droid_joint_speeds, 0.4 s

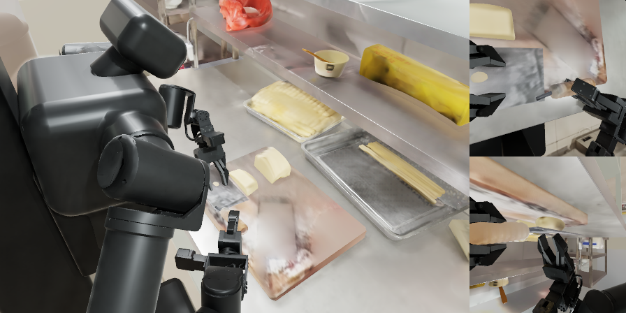R joints 35 -36 17 -118 85 -22 -19, 227 -50 92, 57 82 -10, 2 10 99, 29. L joints 3 51 -31 -142 -16 49 -65, 248 103 90, 0 -54 -84, -100 4 -2, 41. Camera -68 -596 818, 37 68 -63, 88 -47 0

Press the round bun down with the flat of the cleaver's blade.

[-0.02, 0.01, 0.02, 0.04, 0.02, 0.00, -0.02, 1.00, 0.04, 0.00, 0.00, 0.05, 0.00, -0.07, 0.05, 0.63]
